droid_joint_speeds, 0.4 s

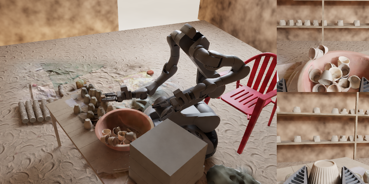R joints -61 -12 -21 -84 8 20 -30, 609 -234 123, 98 -19 -2, -19 -98 0, 56. L joints 127 -3 -8 -163 -6 16 -6, 346 249 259, 94 -2 -34, -1 -100 2, 119. Camera 912 1414 1310, -29 -77 -56, -94 35 0

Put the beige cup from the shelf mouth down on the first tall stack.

[0.09, 0.05, -0.02, 0.30, -0.01, 0.21, 0.02, 0.57, 0.00, 0.00, 0.00, 0.00, 0.00, 0.00, 0.00, 0.01]
